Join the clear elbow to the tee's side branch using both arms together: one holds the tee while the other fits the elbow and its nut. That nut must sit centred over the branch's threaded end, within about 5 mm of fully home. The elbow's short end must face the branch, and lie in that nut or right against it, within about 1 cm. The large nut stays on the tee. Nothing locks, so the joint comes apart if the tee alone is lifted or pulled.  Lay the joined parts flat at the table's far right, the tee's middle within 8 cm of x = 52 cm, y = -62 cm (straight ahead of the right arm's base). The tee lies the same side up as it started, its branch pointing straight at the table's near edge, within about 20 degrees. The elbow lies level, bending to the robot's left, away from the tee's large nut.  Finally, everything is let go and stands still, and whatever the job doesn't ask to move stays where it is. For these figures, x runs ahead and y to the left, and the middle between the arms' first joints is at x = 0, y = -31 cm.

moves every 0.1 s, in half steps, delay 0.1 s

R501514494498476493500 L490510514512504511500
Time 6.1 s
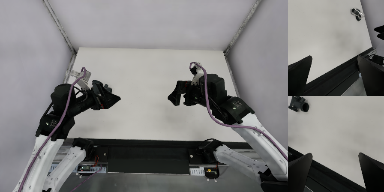C560 R535652337451554568587538531089 L464647333560536572572436472089

R501528486495452488500 L478520530523508522500
R533540508494446482500 L449538556531502534500
R561542529497448481500 L428542577539496542500
R592548553495454480495 L407546593544488548495
R606544565495456480495 L395548600547486553495
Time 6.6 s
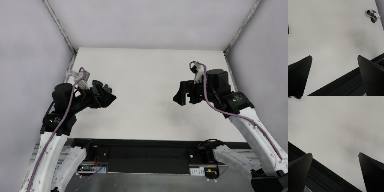C560 R544659341447563557585533542088 L454656341549540577582450473089

R609536570494454482494 L386544604552482556494
R607532569494452484500 L377536608553478560500
R603530566493450486500 L378536604551478560500
R604534564491450485500 L378534602549478559500
R605538559487450485495 L390548586537480552495
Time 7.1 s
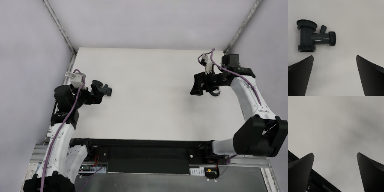C560 R569672357449577539581529551082 L433674357525539589596480482083

R610540554483452484495 L403560569526484545495
R610540554483456486494 L428548548517488533500
R611540552481458487500 L448536535513492524500
R604538554482464487500 L468496529518496519500
R595532558486470488500 L480478524519500515500
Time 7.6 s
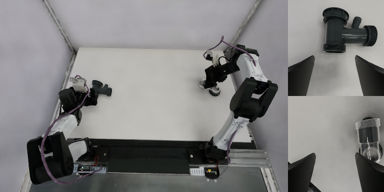C560 R592683375450585520571526565075 L419694364510544589600497491079

R572522544492478492500 L491460520520502509500
R552512533495484495500 L499454520519504507500
R527500507496490499500 L500460516516504504500
R510490492496494501500 L501462515516504504500
R496482483495496503500 L501462515514504503500
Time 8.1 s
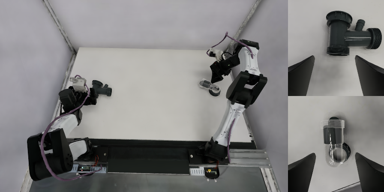C560 R605689387454588515565522572075 L418693365508541591600500491079

R491476487500498502500 L503464515514504503500
R492476492 L501464515514504503500
R492478492 L501466515514504503500
R494478492 L501466515514504503500
R494478492 L501466515514504503500
R494478492 L501466515514504503500
R492478492 L501466515514504503500
R494478492 L501466515514504503500
R494478492 L501466515514504503500
R494478492 L501468515512504503500
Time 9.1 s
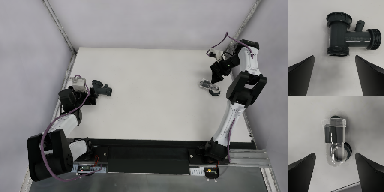C560 R605689386454588513565523572075 L418692365508540591600500491079

R492478492 L501474513509502504500
R494478492 L500480510505502503500
R494478492 L500484508
R494478492 L496486507
R494478492 L498486508
R494478492 L498486508
R494478492 L498486508
R494478492 L498486508
R494478492 L498486508
R494478492 L500486508
R494478492 L500486508
R494478492 L498486508
R496480493 L498486508
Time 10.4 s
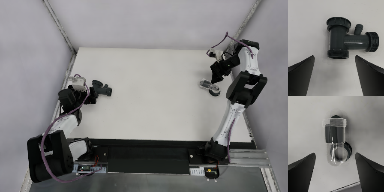C560 R605689386454588513565523572075 L418690366509537592599501490079

R495484495 L498486508
R495486495 L500486508
R495488495 L498486508
R495488495 L498486508
R495488495 L498486508
R495488495 L500486508
R497488495 L498486508
R497490497 L498486508
R497492497 L498486508
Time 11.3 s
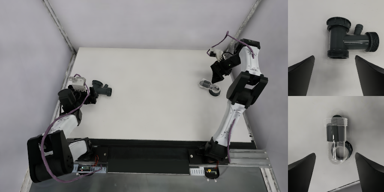C560 R605687385454588514565523573075 L418690366509537592599501490079

R496496499 L500486508
R498496500 L498486508
R498496501 L498486508
R498496501 L498488508
R498496501 L499490506
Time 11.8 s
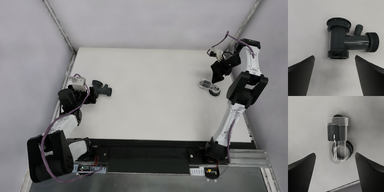C560 R604687385454588513565523572075 L418690366509537592599501490079

R498496501 L499490506
R498496501 L499490506
R498496501 L499490506
R498496501 L499490506
R496508526513498499500 L491472527523494506500
R492520548523500497500 L487454546543490510500
R483552537517500498500 L498506541533492508500
R470576521508500500500 L520576519512496503500
R464584512501500504500 L525604500494498499500
R467582510499500504500 L518592494492496498500
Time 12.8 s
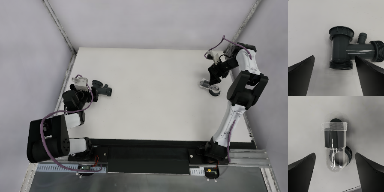C560 R602694386454588515564521574075 L419694371507529595599506490079

R477568511497502503500 L505556497497494497500
R480564505495502505500 L503542497499494498500
R484550504495502505500 L501528494
R487544501495502505500 L504518491
R493530502495502505500 L503504495
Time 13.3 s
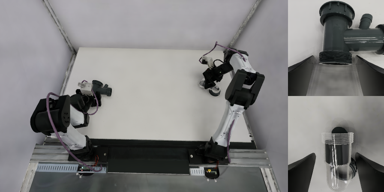C560 R599702385454588513563522574075 L420706371507533594599506491079

R500520502497502503500 L501498496500498498500
R500520502 L501502494
R499520504 L503502495
R497520505 L503502495
R497520505 L503502495
R499520506 L504504493
R499520506 L504504493
R499520506 L503504495
R497520505 L504504493
R499520506 L504504493
R497520505 L503504495
R497520503 L504504493
R497520503 L504504493
R497520503 L504504493
R494528507497504505500 L504504493
R491536512496506507500 L504504493
R491536510496506507500 L504506493
R492536508496506507500 L502508492
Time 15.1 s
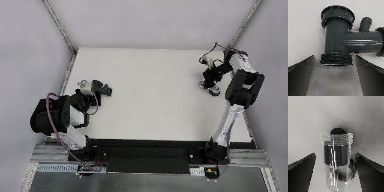C560 R599703386454588514564522574075 L419704372507531595599506491079

R495524503497504505500 L502512492
R498512500497502503500 L502512492
R497514497495500503460 L502512492494498499460
R497514497495500503460 L502512492494498499460
R496514499497500503460 L502512492494498499460
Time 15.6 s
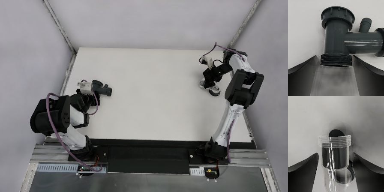C560 R599704387454587515564522573063 L419704372507531595599506491068

R498514500497502503460 L502512492495498497460
R496514499497502503460 L502512492495498497460
R496514499497500503460 L502510492497498497460
R496484507503496503490 L511526472475498492490
R497456514510494502490 L519542449454498485490
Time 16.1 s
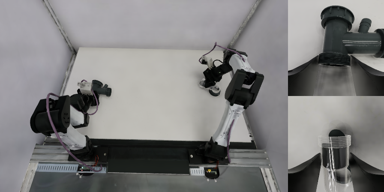C560 R599704387454587515564522573051 L419704372506531595599506491058

R488426534535482498490 L542470473472506479490
R477404552564470493490 L561400505496516474490
R452414511574458493490 L599408524498528467490
R430434468578452494490 L630438532493538459490
R414462438573446495490 L655488523478546455490
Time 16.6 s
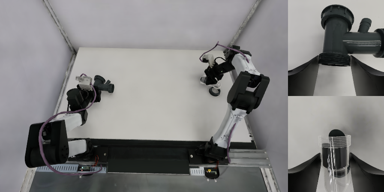C560 R597695387454585524558508581051 L426692371513532594599498487058

R414480438575446496490 L662510511472548454490
R420488448578446494490 L657492514478546455490
R420488448580446495490 L655466522488546456490
R420486448580446495490 L653462521488546458490
R419482445579446497490 L652464517485546459490
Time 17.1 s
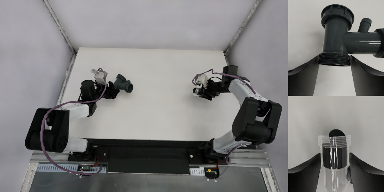C560 R580692364446574540528472592051 L458692374549537579586470460058

R423478452581450495490 L651466512485544459490
R426476457584452494490 L648468509485544461490
R439506462567462496490 L647470507483544461490
R451536465550470498490 L643470506482544463490
R466570471518480502490 L636472507486540466490
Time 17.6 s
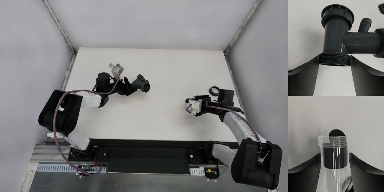C560 R567694349436558551504436577051 L485691375574534558566447447058

R476586472497488505490 L630476507487538470490
R485554492495492505490 L607480508492532475490
R489524503501494504490 L586484509495526480490
R497508503501498502490 L554482507499518485490
R501502502500502502490 L532480506502512490490
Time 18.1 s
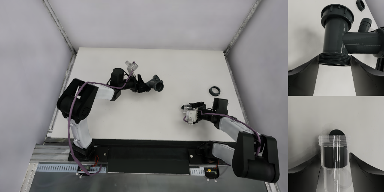C560 R564704345433557548499435576051 L505692376587529540548434443058

L513478505506506493490
L504478507507504496490
L504480507507502496490
R500504500 L504480507507502496490
L504480507505502495490
L504480507505502495490
R498504501 L504480507505502495490
R498504500 L504480507507502496490
L504480507507504496490
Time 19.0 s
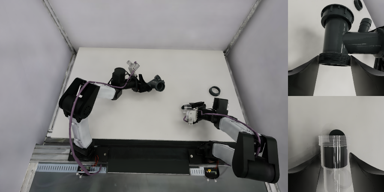C560 R564704345433556548500435576051 L506692376588528538547433443058

L504480507507502496490
L504480507505502495490
L504480507505502495490
L504480507507502496490
L504480507507504496490
L504480507507504496490
L504480507505502495490
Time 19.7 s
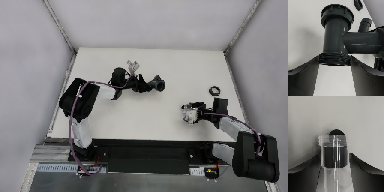C560 R564704345433556548500435576051 L506692376588528538547433443058

L504480507505502495490
R499502498500500502514 L504480507505502495490
R499502498498500501514 L504480507507504496490
R499502498498500501514 L504480507507502496490
L504480507507504496490
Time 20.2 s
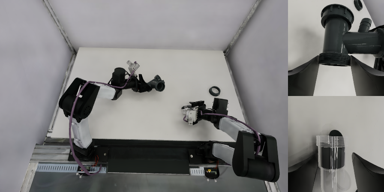C560 R564704345433556548500435576062 L506692376588528538547433443058

L504480507505502495490
L504480507505502495490
L504480507505502495490
R496500456480500505500 L504480507507502496490
R496502415463500509500 L504480507507504496490
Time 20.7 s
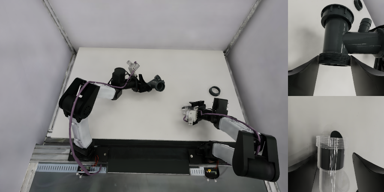C560 R564705345433556548500435576064 L506692376588528538547433443058

R529466425459526507500 L504480507507502496490
R561430453462552503500 L504480507505502495490
R566408500463564499500 L504480507505502495490
R564410526459568498500 L504482507507502496490
R574444543450574502500 L504482507507502496490
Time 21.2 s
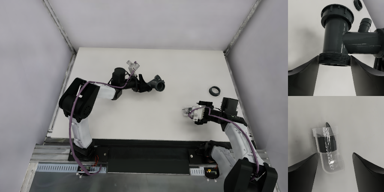C560 R570692339440560554519445582064 L506691376588528538547433443058

R590476551444582503500 L504482507507502496490
R611504560444588503509 L502482507505502495490
R621514569447588499509 L502484507505502497490
R625524561443590498511 L502484507505502497490
R623522555438588499506 L502484507505502497490
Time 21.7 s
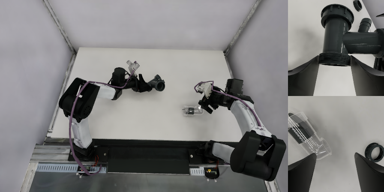C560 R584691351460576551557478579073 L506691376588528539546433442058

R619518554441586498509 L502484507505502497490
R618518556441582498506 L503484505505502497490
R613512561452572494508 L502484507505502497490
R608506565460562494505 L503484505505502497490
R590500555473546491505 L502484507505502497490
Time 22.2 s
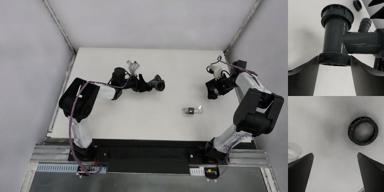C560 R604696366477590536588503548085 L507691376588527539546433442058

R573494545482534491500 L502484507505502497490
R547490518488522491500 L502484507505502497490
R532486504492514490500 L503486505
R519482497497506489500 L503486505
R515478499503500488500 L503488505
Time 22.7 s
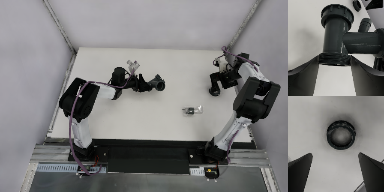C560 R612698374482593531594507533088 L507691376588527538546433442058

R516476502503498488500 L501488504
R516478504503498488500 L501490504
R516478502503500488500 L501490504
R516478502503500488500 L501490504
R516478502503500488500 L501490504
R516478502503500488500 L501490504
R516478502503500488500 L501490504
R516478502504500491500 L501490504
R514478503504500493500 L501492502
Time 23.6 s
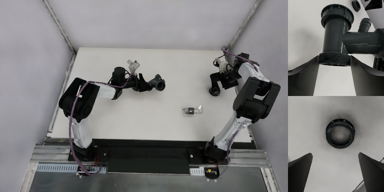C560 R612698373484594530595506532088 L507690376589526538545433441058

R509480504503498495500 L502494500
R505484505
R505486505
R505486505
R505486505
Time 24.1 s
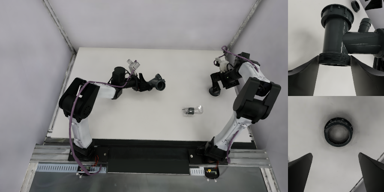C560 R613697373485594531595504532088 L507689376589526538545433441058

R505486505
R503488505
R503492503
R501492502
R501492502
R501492502
R503492503
R503492503
R501492502
R501492502
R501492502
R501492502
R501492502
R501494502
R504516517505500495500
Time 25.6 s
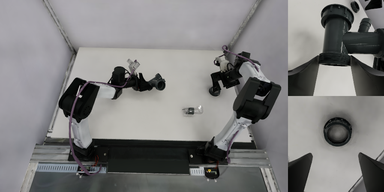C560 R613696374486594531595503532088 L507689376589525538545433440058

R505538532510502494500
R502562535507502496500
R493590527500502500500
R486602513491502504500
R484604504488502505500
R486586497488502505500
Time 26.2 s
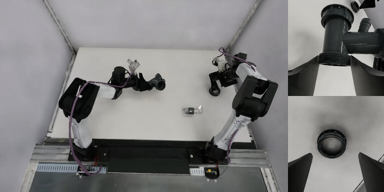C560 R614703379488593535594499533088 L507689376589525538545433440058

R489570495491502504500
R489554493493502502500
R488548491491502502500
R490534489493502504500
R494522492495502505500
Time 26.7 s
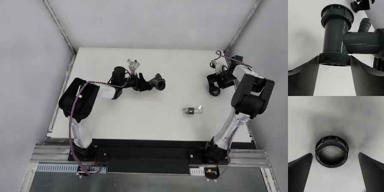C560 R614708380488593534594500533088 L507689376589525538545433440058

R494522492495502505500
R494522492495502505500
R492522492495502505500
R494522492495502505500
R494522492495502505500
R494522492495502505500
R492522492495502505500
R492522492495502505500
R494522492495502505500
R494522492495502505500
R494522492495502505500
R492522492495502505500
R492522492495502505500
R486534490494502507500
R480546489492502508500
R481546487492502508500
R481542487494500509500
R487520493497500505500
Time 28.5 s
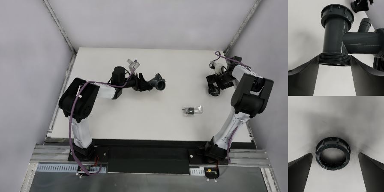C560 R613710379488594532595501532088 L507689376589525538545433440058

R496502499501500502500
R496502499502500500460
R496502499501500502460
R496502499501500502460
R496502499501500502460
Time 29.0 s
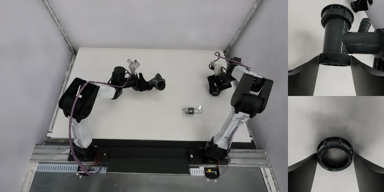C560 R613711379487594532595502532066 L507689376589525538545433440058

R496502501501500502460
R496502501501500502460
R488476481493500504490
R480450462486500507490
R475406475494502509490
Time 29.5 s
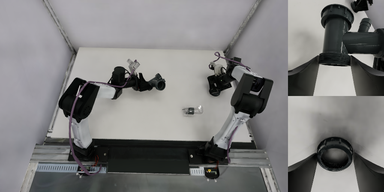C560 R613710378487595530595503532067 L507689376589525538545433440058

R475364500505504505490
R448346512519504505490
R414352506525502508490
R373384481524498512490
R351412468523496514490
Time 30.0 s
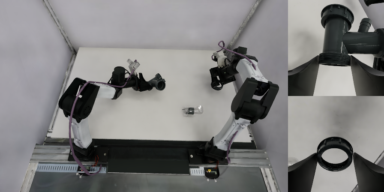C560 R608691378487593535595502531067 L507689376589525538545433440058

R345442452518496513490
R353450454518498511490
R357446463520500509490
R362444466522502510490
R364444469522504510490
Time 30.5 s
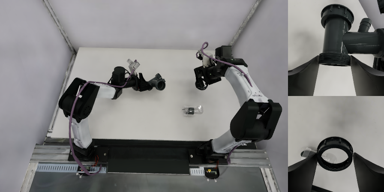C560 R575674368478586546592503540067 L507689376589525538545433440058

R364446469522504510490
R361436472526502511490
R359426478530500511490
R366432477526498511490
R371440481524496510490
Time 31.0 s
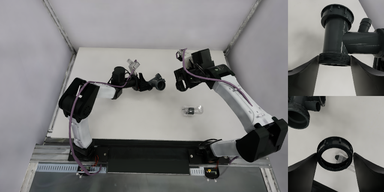C560 R545663359467578554587503549067 L507689376589525538545433440058

R399458494518498509490
R420470505515498506490
R456482520511504505490
R479486528510508502490
R496488524508508502490
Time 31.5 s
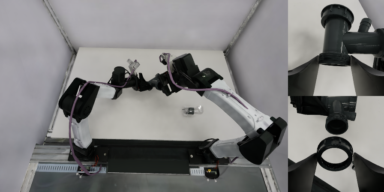C560 R528659353462575554583503555067 L507689376589525538545433440058

R502486517508504502490
R500484516508504502490
R500484516508504502490
R497484514508502502490
R497484514508502502490
R497484514508502502490
R499484514508502502490
R498484516508502502490
R499484514508502502490
R497484514508502502490
R497484514508502502490
R497484514508502502490
R497484514508502502490
R499484514508502502490
R497486514508502502490
R497488512506502501490
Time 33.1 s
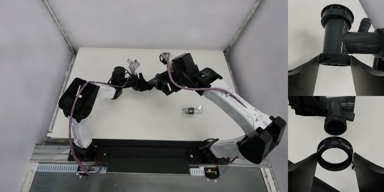C560 R528659354462575555584502554067 L507689376589525538545433440058

R498492510506502501490
R498492510
R498492510
R498494510
R498492510
R489500520
R480506532501500502490
R462522553500500502490
R450538568496500501490
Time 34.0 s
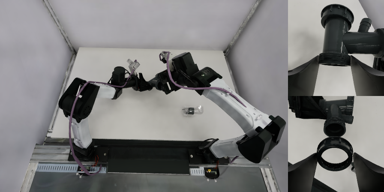C560 R527658356462574556584502554067 L507689376589525538545433440058

R451548564
R460546554
R473536533
R483526519505500505490
R492526506
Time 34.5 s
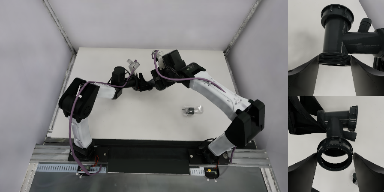C560 R521666365464576554584502554067 L507689376589525538545433440058

R502538492
R508542483
R509536482501500504490
R505520489514500512490
R502516492524500518490
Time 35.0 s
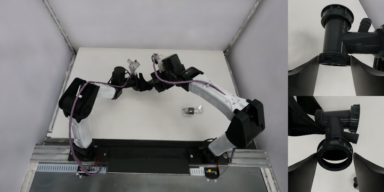C560 R521671365463574556584502554067 L507689376589525538545434440058

R501518494530500522490
R500520498532500522490
R500522502532500522490
R497522503532500520490
R497522505532502520490
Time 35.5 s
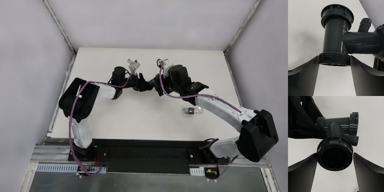C560 R521672364453556569584503555067 L507689376589525538544434439058

R496522507530502520490
R493518513521502513490
R489514518513502507490
R490512514505500503490 L502498499
R494516509 L502498499
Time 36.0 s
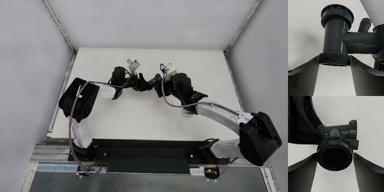C560 R520674366449540576584503554067 L507689377588526539546434441058

R495514503 L503498497
R498514501 L503496497
R498514501 L503496497
R498516501 L503498497
R498514501 L503496497
R498514501 L503496497
R498516501 L503498497
R498516501 L503498497
R498514501 L503498497
R498516501 L503498495
R498516501 L503496497
R498514501500500500520 L503498497
R498516501500500500520 L503498497
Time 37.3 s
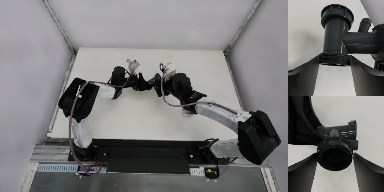C560 R520674367449540576584503554067 L507689377588526540546434441058

R498514501500500500520 L503498495
R498516500 L503498497
R498516500 L503498497
R498516500 L503498497
R498516500 L503498497
R514530468491496487500 L503498497
R532544438480492479500 L503498497
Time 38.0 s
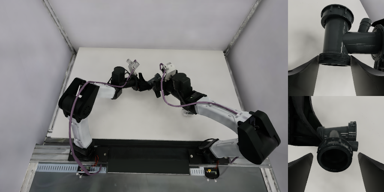C560 R519674367449539577584503554086 L507689377588526539546434441058

R549526407481474467500
R565502386487458460500
R589498398492446451500
R610518412490440440500
R629554429485440428500 L520514501499504504490
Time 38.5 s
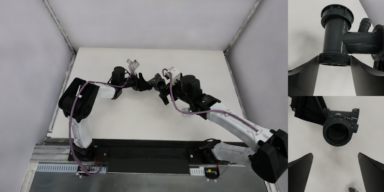C560 R526670356445547569576493565086 L507689377589525538545434440058

R626568430480436421500 L539526501496506507490
R620574431476432422500 L576530508500510510490
R619574432473430423500 L607534516501514513490
R620570437473434425500 L623536518503514515490
R622566439473438425500 L625538518502514517490
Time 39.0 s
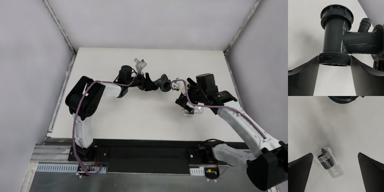C560 R552678348456574551547471583086 L516690377591525533542434437058

R608562436472444438500 L623540518502514517490
R600558438474452446500 L623542520503516519490
R575548444477466461500 L621546517503516519490
R554546447478476472500 L620548513505518520490
R532540452480484483500 L617548510512522519490
